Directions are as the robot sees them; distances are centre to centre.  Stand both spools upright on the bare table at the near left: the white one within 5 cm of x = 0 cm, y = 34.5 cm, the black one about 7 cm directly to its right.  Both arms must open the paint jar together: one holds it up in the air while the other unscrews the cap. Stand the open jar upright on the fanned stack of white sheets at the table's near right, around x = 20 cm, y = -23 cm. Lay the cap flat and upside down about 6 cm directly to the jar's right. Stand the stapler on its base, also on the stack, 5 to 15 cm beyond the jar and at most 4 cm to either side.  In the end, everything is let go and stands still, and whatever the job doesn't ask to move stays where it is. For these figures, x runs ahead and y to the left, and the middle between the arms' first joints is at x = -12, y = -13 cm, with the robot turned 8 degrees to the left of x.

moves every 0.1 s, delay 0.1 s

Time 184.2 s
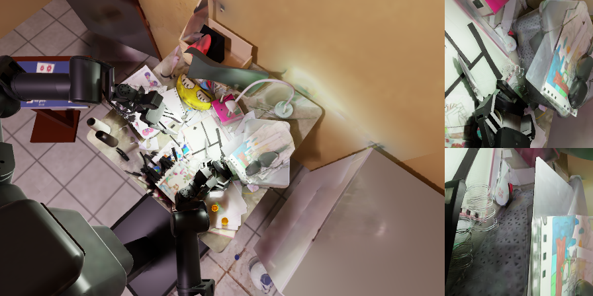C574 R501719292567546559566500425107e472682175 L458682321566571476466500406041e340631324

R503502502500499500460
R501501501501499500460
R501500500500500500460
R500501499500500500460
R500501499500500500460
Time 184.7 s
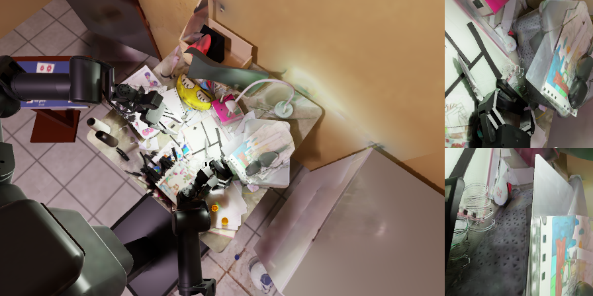C574 R502719293567545559567500425101e473682175 L458682321566571476466500406042e340631324

hold
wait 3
R496485496498498500490
R493469493496496501490
R493461493494493502490
R496462494492489502490
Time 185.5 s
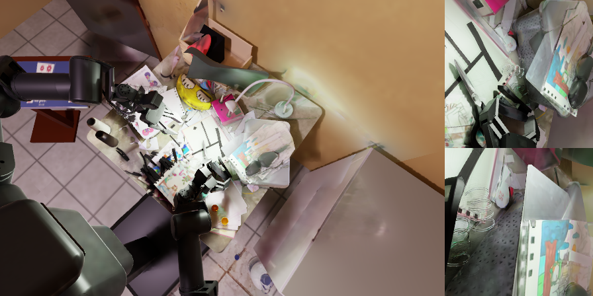C574 R499714290563551559570497429101e476681173 L458682321566571476466500406042e340631324

R501466492491488500490
R504469490490488499490
R506474486490488500490
R511476484490488499490e519491500
R514480481490488498490e519490499
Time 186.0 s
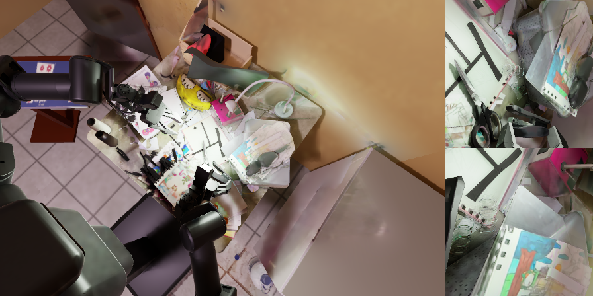C574 R497703283546565560585486449101e488676171 L458682321566571476466500406042e340631324

R515482480490488499490
R516485480491490498490
R516486484493492498490
R511490486494493498490
R509493493497496498490e523481496
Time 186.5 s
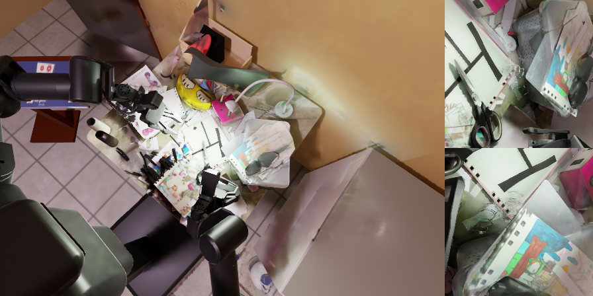C574 R502697273535576555593479471101e498669170 L458682321566571476466500406042e340631324

R507495495497497499490e524478495
R506495493496496499490
R507494494497496499490
R506495495498497499490
R505496496498498499490e515483497
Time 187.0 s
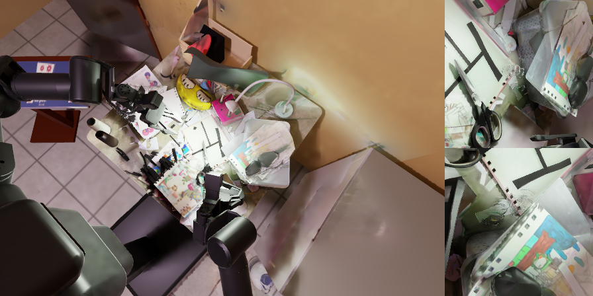C574 R504696269531579552595477479101e507662168 L458682321566571476466500406042e340631324

R504496497498498499490e516481497
R505496496498497499490
R503496497498497499490
R503496498
R502497500493480488490e517481512
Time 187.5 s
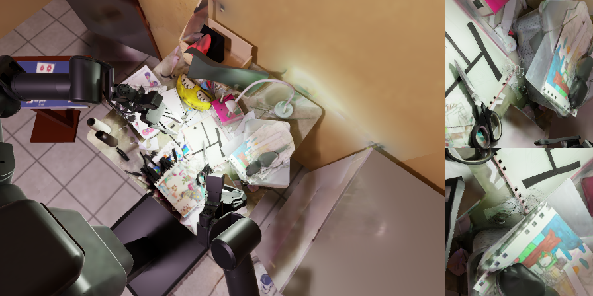C574 R505695266530581550596475484101e512655168 L458682321566571476466500406042e340631324

R502498501486462476490e526470522
R503493503485455470490
R500492504485454471490
R500494500483450468490e537402526
R502495497481446465490e528384536
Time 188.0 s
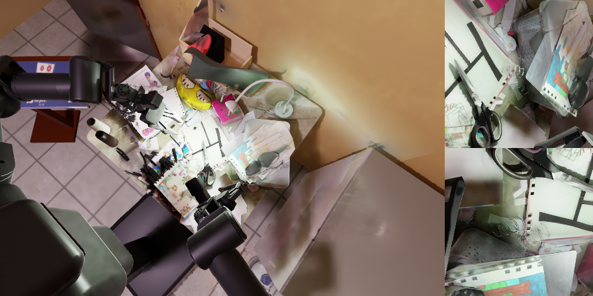C574 R505696267529581551572447544101e523637177 L458682321566571476466500406042e340631324

R505496494477440460490e515372546
R510497490474435456490e498362558
R516498484472431451490e478357569
R525499478470429447490e456360578
R532498475470430445490e435374582
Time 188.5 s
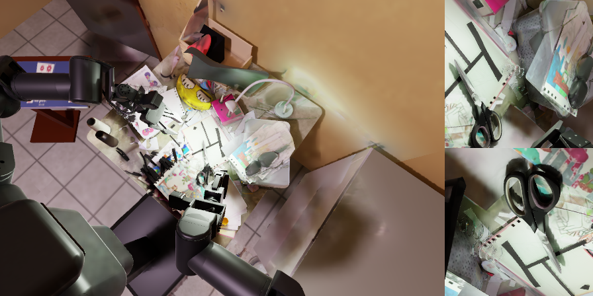C574 R497695272523580556498443582101e526602196 L458682321566571476466500406042e340631324

R537496476472435446490e421400578
R534494483483464466490e445445545
R520494494495493489490
R504497501
R501498502
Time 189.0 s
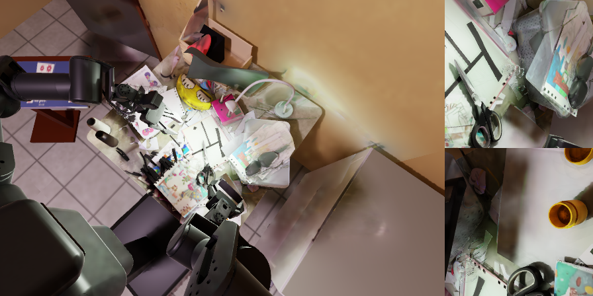C574 R506695266529581550425486565101e506571220 L458682321566571476466500406042e340631324

R500498502
R500498502
R500498502
hold
R501512497494497496490
R502524494488495493490
R502531491486494492490e495519522
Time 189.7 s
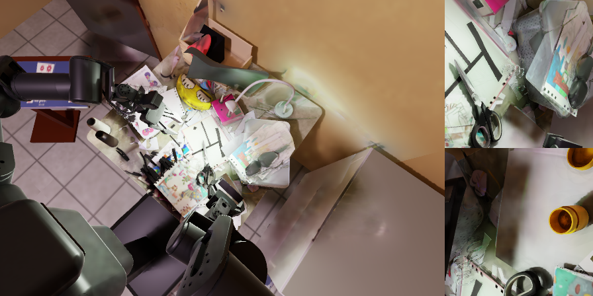C574 R506697266531582547423493564101e504572223 L458682321566571476466500406042e340631324

R502531491486494492490e500523517
R501531491487494493490
R500527494489495494490
R501522494491496495490e504520508
R500518497495498497490e511519500
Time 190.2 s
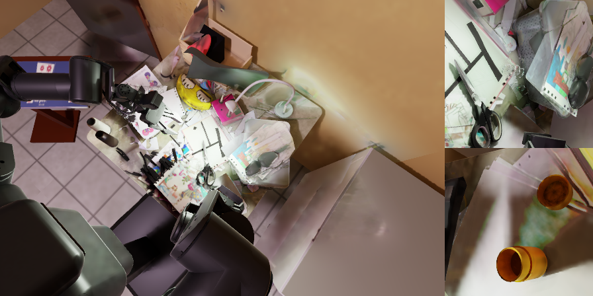C574 R507711262539586532418517555101e501581233 L458682321566571476466500406042e340631324

R500515498497500499490
R499513498
R499510498e513513493
R500508498499499499490e517514488
R500508497
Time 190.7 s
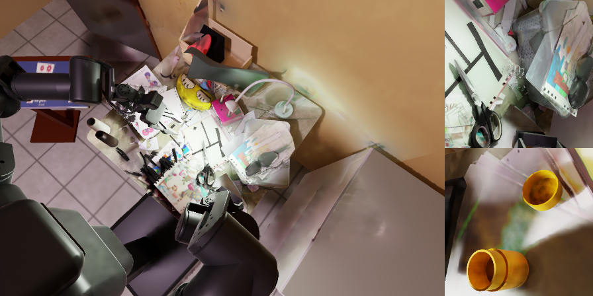C574 R508717261541587529417522552101e506588232 L458682321566571476466500406042e340631324

R499506499
R499505499e513510489
R500506500e516512485
R500507498
R499504499
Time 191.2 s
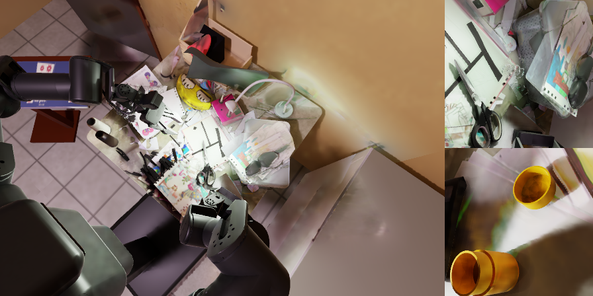C574 R508720261541587529417522552101e511593228 L458682321566571476466500406042e340631324

R500502499e505503495
Re505503495
hold
hold
R500501499499500500514
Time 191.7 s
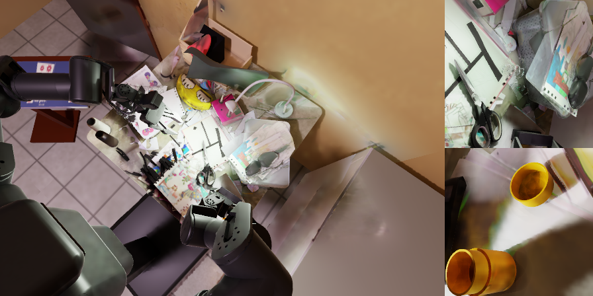C574 R507720261541587529417522552101e513594226 L458682321566571476466500406042e340631324

R500501499499500500507
R500500500500500500506
hold
hold
hold
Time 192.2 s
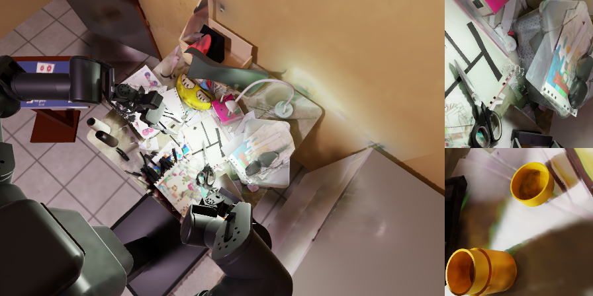C574 R507720261541587529417522552107e513593226 L458682321566571476466500406042e340631324

hold
R496492496
R492483493
R492472493e511483476
R493466494e514480468
R498459493
R501453493
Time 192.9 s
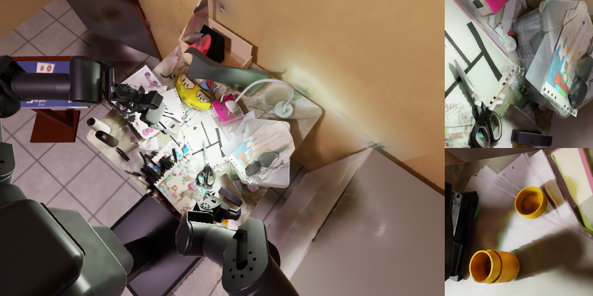C574 R504709257541587527417522552107e516587217 L458682321566571476466500406042e340631324

R504454493
R504458494e499467463
R503475497e501483475
R501490502
hold
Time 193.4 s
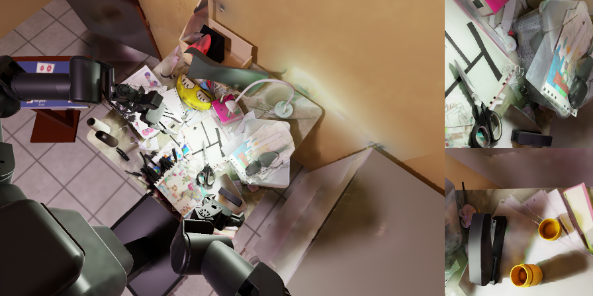C574 R506692253541587528417522552107e516572204 L458682321566571476466500406042e340631324

hold
hold
hold
hold
hold
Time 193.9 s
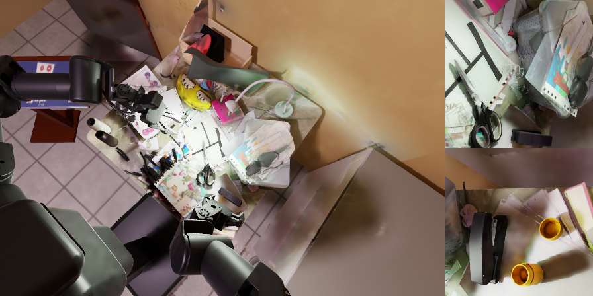C574 R505692254541587528417522552107e516572203 L458682321566571476466500406042e340631324

hold
hold
hold
hold
hold
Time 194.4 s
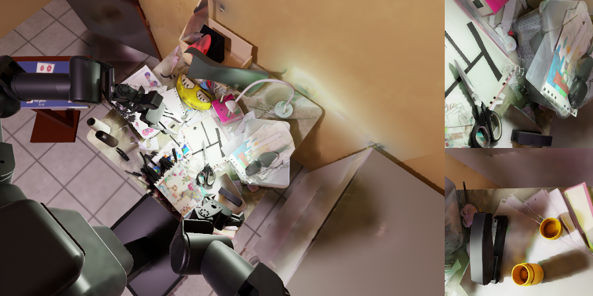C574 R505692254541587528417522552107e516572203 L458682321566571476466500406042e340631324

hold
hold
hold
hold
hold
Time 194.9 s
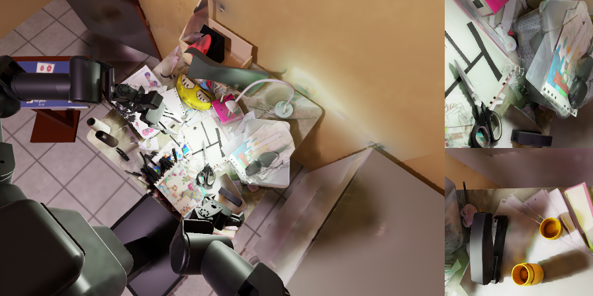C574 R505692254541587528417522552107e516572203 L458682321566571476466500406042e340631324

done
